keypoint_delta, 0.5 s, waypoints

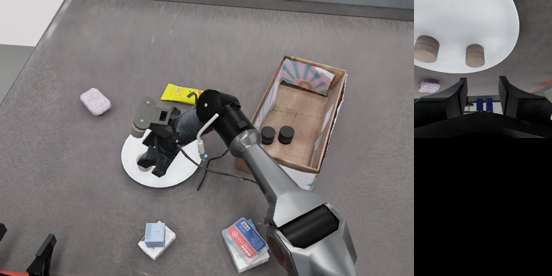R -136 628 416, -68 73 7, -14 -3 -99, 46. L -312 579 220, 20 8 98, -98 -6 20, 86. Camera 704, 0 81 59, 100 0 0

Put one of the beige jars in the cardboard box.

R492503506502497506499501515
